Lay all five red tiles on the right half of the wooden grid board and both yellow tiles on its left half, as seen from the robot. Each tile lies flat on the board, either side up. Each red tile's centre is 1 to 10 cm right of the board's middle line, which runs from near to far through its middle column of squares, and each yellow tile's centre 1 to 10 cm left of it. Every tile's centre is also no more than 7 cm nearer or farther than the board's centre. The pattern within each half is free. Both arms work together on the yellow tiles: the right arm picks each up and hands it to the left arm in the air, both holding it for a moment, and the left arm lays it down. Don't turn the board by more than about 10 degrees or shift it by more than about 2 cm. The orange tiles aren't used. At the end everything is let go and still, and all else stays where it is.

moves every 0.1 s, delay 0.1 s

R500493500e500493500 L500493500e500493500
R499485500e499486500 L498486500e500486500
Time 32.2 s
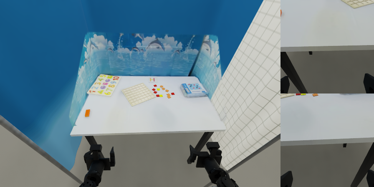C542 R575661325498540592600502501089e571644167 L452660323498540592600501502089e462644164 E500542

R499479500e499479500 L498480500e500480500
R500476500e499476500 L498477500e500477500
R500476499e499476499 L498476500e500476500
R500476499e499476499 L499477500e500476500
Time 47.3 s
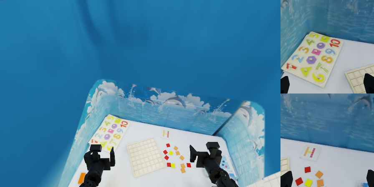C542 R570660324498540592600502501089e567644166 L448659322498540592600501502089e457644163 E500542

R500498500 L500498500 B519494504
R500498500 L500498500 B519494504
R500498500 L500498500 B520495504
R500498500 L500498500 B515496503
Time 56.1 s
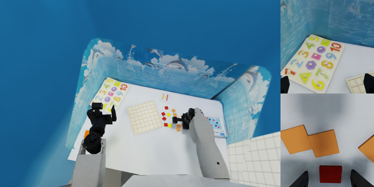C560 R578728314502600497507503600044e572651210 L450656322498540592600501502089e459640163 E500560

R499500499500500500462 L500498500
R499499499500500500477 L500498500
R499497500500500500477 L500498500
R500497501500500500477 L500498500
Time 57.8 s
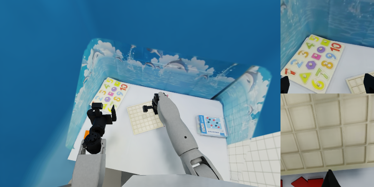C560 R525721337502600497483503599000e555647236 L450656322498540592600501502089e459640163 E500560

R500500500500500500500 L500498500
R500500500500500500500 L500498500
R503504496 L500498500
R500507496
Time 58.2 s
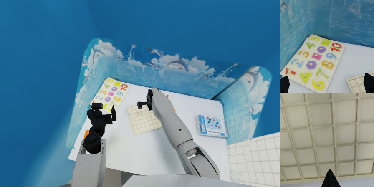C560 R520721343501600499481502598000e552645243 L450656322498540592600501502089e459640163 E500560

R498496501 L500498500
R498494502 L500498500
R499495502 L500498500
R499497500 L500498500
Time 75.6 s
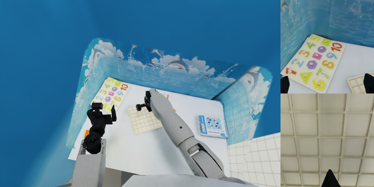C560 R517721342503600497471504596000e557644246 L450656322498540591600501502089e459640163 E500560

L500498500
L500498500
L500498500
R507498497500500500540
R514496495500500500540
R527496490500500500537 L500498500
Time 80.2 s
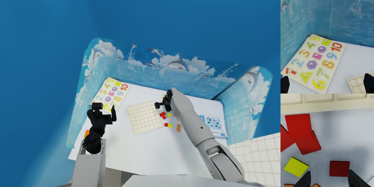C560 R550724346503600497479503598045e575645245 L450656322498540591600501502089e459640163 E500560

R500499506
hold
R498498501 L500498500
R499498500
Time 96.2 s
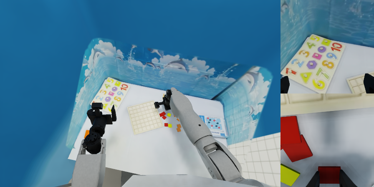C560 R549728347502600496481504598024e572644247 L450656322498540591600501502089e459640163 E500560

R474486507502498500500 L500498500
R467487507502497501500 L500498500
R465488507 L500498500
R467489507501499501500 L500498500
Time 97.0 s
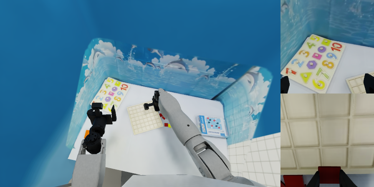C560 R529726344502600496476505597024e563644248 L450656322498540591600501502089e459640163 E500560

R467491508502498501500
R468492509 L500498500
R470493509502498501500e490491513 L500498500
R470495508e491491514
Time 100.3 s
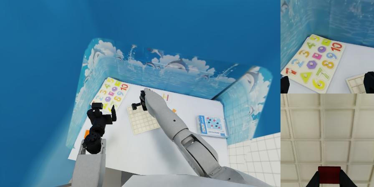C560 R509727346502600497472503596026e553640254 L450656322498540591600501502089e459640163 E500560

R506489498500498500511 L500498500
R511483497500497500500
R530484493500495500500e537507489
R548490486500493500500e548509483
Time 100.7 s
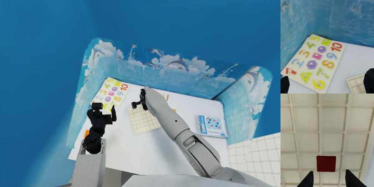C560 R510721347501600499469501595038e557641253 L450656322498540591600501502089e459640163 E500560

R564498482499492499500
R569503481499493498500
R557506482499492498500
R545504485499492499500 L500498500
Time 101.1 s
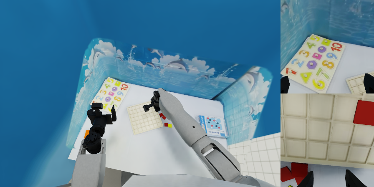C560 R532720342502600499460502592038e574645246 L450656322498540591600501502089e459640163 E500560

R531507488499492500500
R525509491500492500500
R517510495500493500500
R509509497499495500500 L500498500
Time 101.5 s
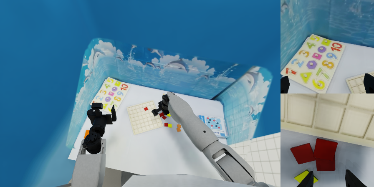C560 R543724339503600499450502587038e584645242 L450656322498540591600501502089e459640163 E500560

R503504499 L500498500
R500501498
R499498499 L500498500
R499498499
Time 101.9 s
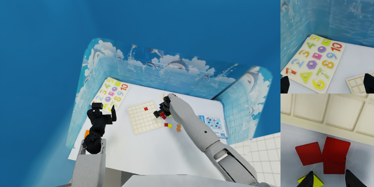C560 R546727337503600498448503585038e585645242 L450656322498540591600501502089e459640163 E500560

R499498500
R500498500
R500498499
R500498499
R500498500
R500498500 L500498501
hold
L500498500
R500498500 L500498500
R500498501 L500498500
L500498500
R500498500 L500498500
R500498499 L500498500
hold
R500498500 L500498500
R500498501 L500498500
L500498500
R500498500 L500498500
R500498500 L500498500
hold
L500498500
R498498501
R496499503
R495498503
R495498504
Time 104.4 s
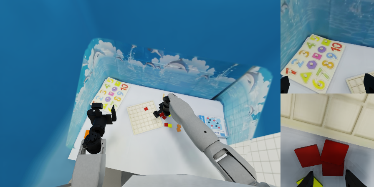C560 R544727337502600498447503585038e584645242 L450656322498540591600501502089e459640163 E500560

R498497503 L500498500
R500498502 L500498500
R500498501
L500498500
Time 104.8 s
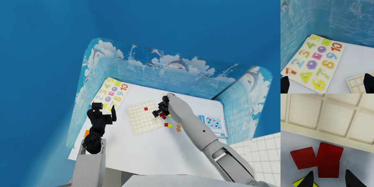C560 R543727338502600498447503585038e584645243 L450656322498540591600501502089e459640163 E500560

hold
R501498501
hold
hold
hold
L500498500
hold
hold
hold
hold
hold
hold
L500498500
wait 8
R500499500
R500499501
R501500501
R500500501
R499500500
R499501500
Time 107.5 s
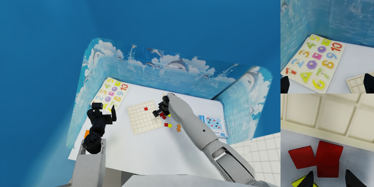C560 R544727338502600498448503585038e583645243 L450656322498540591600501502089e459640163 E500560

L500498500
R499500500
hold
R499500500
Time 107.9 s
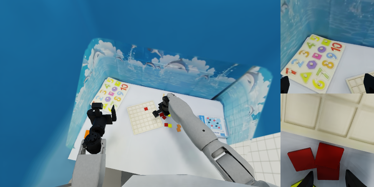C560 R544728338502600498448503585039e583645243 L450656322498540591600501502089e459640163 E500560

L500498500
R499501500
L500498501
R500500500
L500498500
L500497500
L500498500
R500501500500500500490
R500502501500500500490
R500502500500500500493 L500498500
L499498500
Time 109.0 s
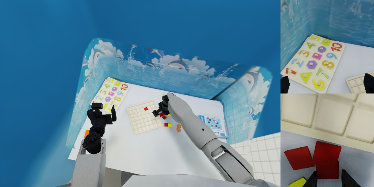C560 R544728339502600498448503585029e583645244 L450656322498540591600501502089e459640163 E500560

L500498500
L500498500
hold
L500498500
L500498500
L500498500
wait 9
L500498500
hold
hold
hold
hold
hold
L500498500
hold
R501499500500500500492
R500499500500500500492
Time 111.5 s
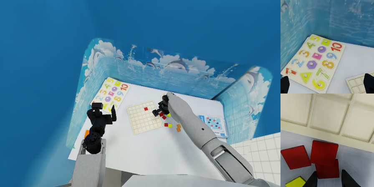C560 R544728340502600498447503585028e583644245 L450656322498540591600501502089e459640163 E500560

R500499500501500500495
hold
hold
hold
R499499500500500500506
hold
hold
L500498500
hold
hold
L500498500
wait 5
L500498501
hold
L500498500
L500497500
L500498500
hold
hold
L500498500
L500498500
L500498500
L500498500
hold
hold
R500498501 L500498500
R500498501
R500497500
R500497501 L500498500
R500496500
R499495501
R500496504
R500496507
R501496512
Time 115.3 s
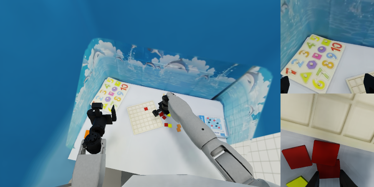C560 R544728340503600498447503585024e582644245 L450656322498540591600501502089e459640163 E500560

R501498514
R502499514
R502499511
R500500500 B500500500
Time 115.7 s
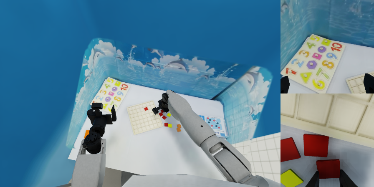C560 R543727343502600498447503585024e581644248 L450656322498540591600501502089e459640163 E500560

R500500500 L500498500 B500500500
R501501498
R502502496
R501498498
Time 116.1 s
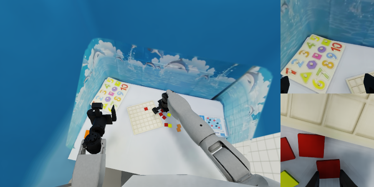C560 R543728345502600499447502585024e581643248 L450656322498540591600501502089e459640163 E500560

R501499498 L500498500
R501496498
R501494498
R500492498
R501491498
R500492500
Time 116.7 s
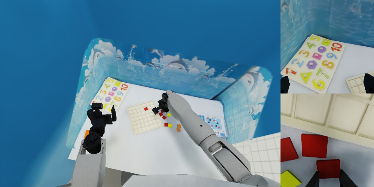C560 R543727344503600498446503584024e581643248 L450656322498540591600501502089e459640163 E500560

R500494500
R501496500
R501496500
R501496500
R501496500
R500496500
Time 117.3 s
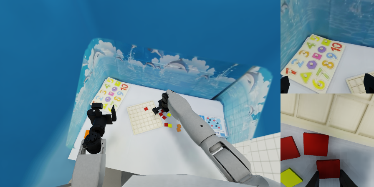C560 R543727344503600498446503584024e581643248 L450656322498540591600501502089e459640163 E500560

R500497501
R500497501
R500498500
R500498500
R500498500
R500498500
hold
R500498500
R500498500
hold
hold
R500498500
R500498500
R500498500
R500498500 L500498500
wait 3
R499495500
R500493500 L500498500
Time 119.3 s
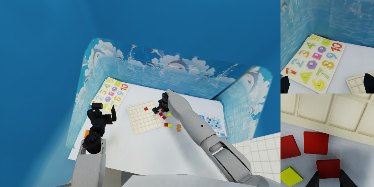C560 R544726344503600498447503584024e581643248 L450656322498540591600501502089e459640163 E500560

R491492498501502500500
R483493495501504500500
R473496491500506501500
R467497490500508501500
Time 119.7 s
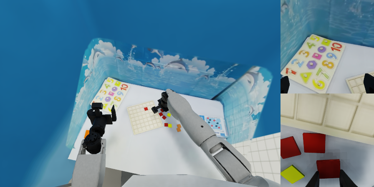C560 R541724343503600499451502587024e580644247 L450656322498540591600501502089e459640163 E500560

R463497490500509501500
R464497490500509500500
R466498490500509500500
R467499491500509500500
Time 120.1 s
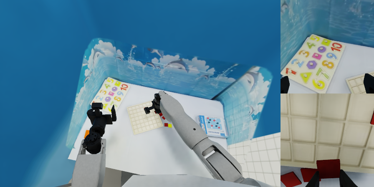C560 R529723340503600499463502593024e573645245 L450656322498540591600501502089e459640163 E500560

R468502491500509501500
R468503491500509501500
R475505492500507500500
R483506494500505500500
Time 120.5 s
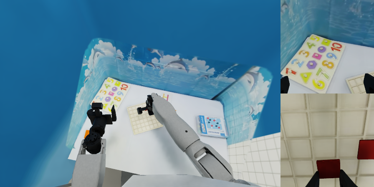C560 R517724336502600498475502597024e565646243 L450656322498540591600501502089e459640163 E500560

R491503498
R498500500
L500498501
L500498501
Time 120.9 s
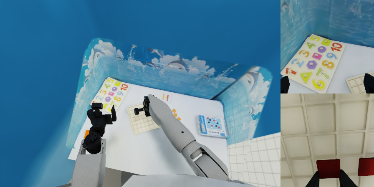C560 R514725335501600498478502598024e561646242 L450656322498540591600501502089e459640163 E500560

L500498500
L500498500
L500498500
hold
L500498500
L500498501
L500498500
L500498500
L500498500
L500498500
L500498500
L500498500
L500498500
L500498500
hold
L500498500
hold
L500498500
L500498500
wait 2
R500498500500500500514 L500498500
R500498500500500500512
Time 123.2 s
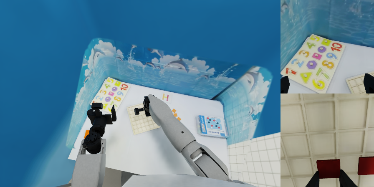C560 R514725335502600498478502598026e561646242 L450656322498540591600501502089e459640163 E500560

R500498500500500500508
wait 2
L500498500
R503492499500506500500
R507485498500511500500
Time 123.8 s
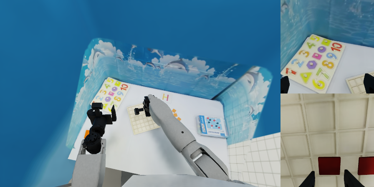C560 R514725335502600498480502598035e562646242 L450656322498540591600501502089e459640163 E500560

R521483494500519500500
R534485491500524500500
R545493488499527500500 L500498500
R548500485499527500500
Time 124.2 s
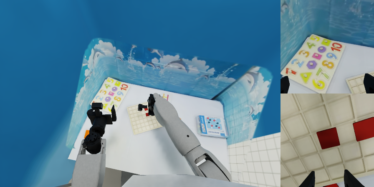C560 R523719334501600499508501600035e564648236 L450656322498540591600501502089e459640163 E500560

R540504485499526500500
R532505487499526500500
R522507491500526500500
R513509494500526501500e465498485
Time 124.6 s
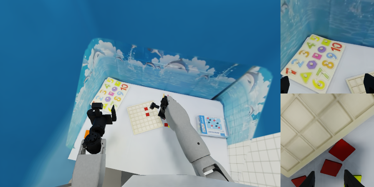C560 R541722329502600497545501589035e566649228 L450656322498540591600501502089e459640163 E500560

R501508495500520502500e459497490
R493508496500517502500e460495494
R488505495499508502500
R491501498
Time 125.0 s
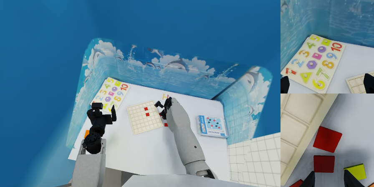C560 R543725328500600498567501574035e556649224 L450656322498540591600501502089e459640163 E500560

R499498501
R503498501
R502498501
R501497501
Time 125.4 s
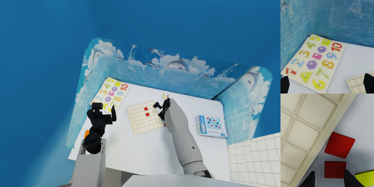C560 R542726327500600497568502574035e553649224 L450656322498540591600501502089e459640163 E500560

R500497501
R501498501 L500498500
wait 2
R501499502500501500500
R502499505500502500500 L500498500
R501499504
R499498503e488496502
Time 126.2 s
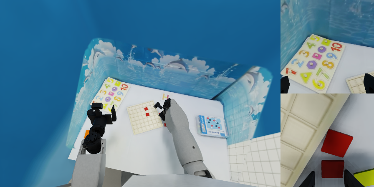C560 R543727327500600496569502573035e553649224 L450656322498540591600501502089e459640163 E500560

R498498502e486496501
R494499500
R492500500
R497500500
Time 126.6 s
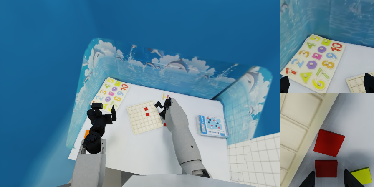C560 R544727328501600497570502572035e550648225 L450656322498540591600501502089e459640163 E500560

R498500500
R498500500
R497500500e493497501
R498500500e492497501
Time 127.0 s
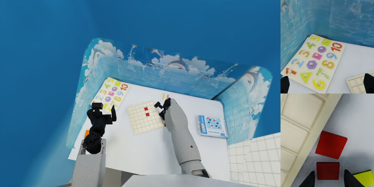C560 R544728328501600497570502572035e550648225 L450656322498540591600501502089e459640163 E500560

R497500501
R500500500
hold
R500499499
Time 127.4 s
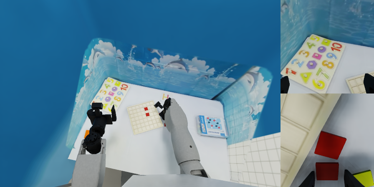C560 R544728328500600497570502572035e548648225 L450656322498540591600501502089e459640163 E500560

R499498499
R499498500
R498499500500500500493
R498500501500500500493
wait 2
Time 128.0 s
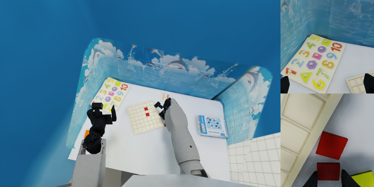C560 R543728328500600497570503572029e548648225 L450656322498540591600501502089e459640163 E500560

hold
hold
hold
L500498500
hold
hold
hold
hold
hold
hold
L500498500
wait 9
L500498500
hold
hold
R500501499500500499492
R500501499500500499492
R501501500501500500495
hold
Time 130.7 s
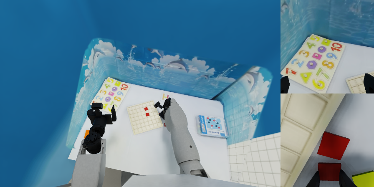C560 R543728328499600496570503572024e548648225 L450656322498540591600501502089e459640163 E500560

R502500501
hold
hold
hold
hold
L500498500
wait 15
L500498501
L500498501
L500498500
L500498500
L500498500
L500498500
R500497501 L500498500
R500494501 L500498500
R500491501
R500489501
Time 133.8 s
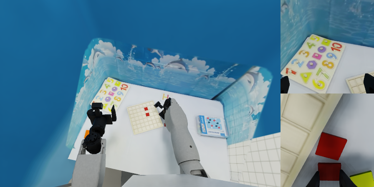C560 R543727329500600497570502572024e548648225 L450656322498540591600501502089e459640163 E500560

R495490500500497500500
R491493498500493500500
R487495495499488500500 L500498500
R485495494500485500500
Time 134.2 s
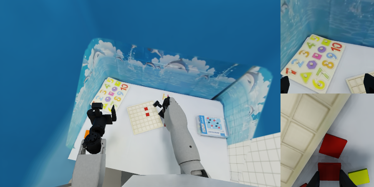C560 R541725329501600498565501576024e549648225 L450656322498540591600501502089e459640163 E500560

R486496494500484500500
R486497493500484501500
R485497494499483501500
R485497494499483500500
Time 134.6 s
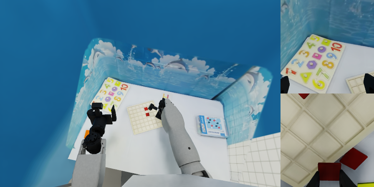C560 R535724327501600498546502589024e552649223 L450656322498540591600501502089e459640163 E500560

R485497495500483500500
R485497495500484500500e519500502
R485497494500484500500e522500504
R489498495500483500500 L500498500
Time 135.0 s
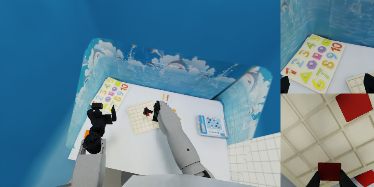C560 R528725323501600497523502597024e556649223 L450656322498540591600501502089e459640163 E500560

R491497499500484500500
R487497498500484500500
R483498497500483500500
R483500495499483501500e513498508
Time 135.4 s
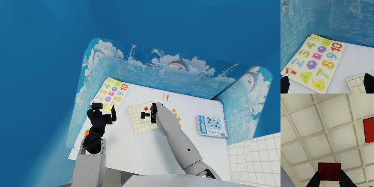C560 R524725322503600498500502600024e561650224 L450656322498540591600501502089e459640163 E500560

R488502496499484501500e515498509 L500498501
R496502500500484500500
R501501502501488499500 L500498500
R498500501500490499500 L500498500
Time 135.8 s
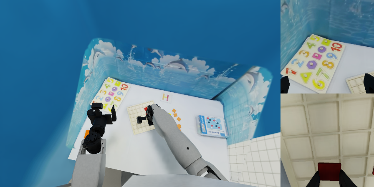C560 R519727320502600498478503598024e565650226 L450656322498540591600501502089e459640163 E500560

R497499499500495500500 L500498500
R497499499
R498498499 L500498500
R498497499 L500498500
